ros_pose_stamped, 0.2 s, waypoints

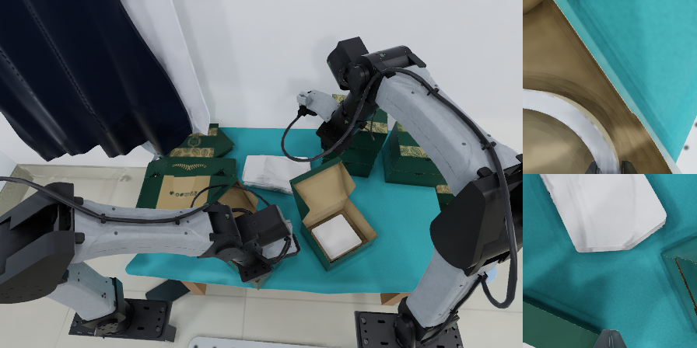R 344 -132 205, 16 25 -95, 83 -55 -1, 0. L 129 4 41, 10 -24 -97, -93 -36 0, 10. Camera -84 -34 738, 54 6 -84, 6 -100 -4
right_pose: {position: {x: 0.3442, y: -0.1323, z: 0.2053}, orientation: {x: -0.871, y: -0.467, z: -0.130, w: 0.075}}
right_gripper: {position: 0.0000}
left_pose: {position: {x: 0.1287, y: 0.0038, z: 0.0415}, orientation: {x: 0.818, y: -0.560, z: 0.108, w: 0.072}}
left_gripper: {position: 0.0101}

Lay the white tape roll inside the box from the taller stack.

right_pose: {position: {x: 0.3442, y: -0.1321, z: 0.2052}, orientation: {x: -0.871, y: -0.467, z: -0.130, w: 0.075}}
left_pose: {position: {x: 0.1278, y: 0.0038, z: 0.0395}, orientation: {x: 0.821, y: -0.557, z: 0.106, w: 0.070}}
left_gripper: {position: 0.0053}
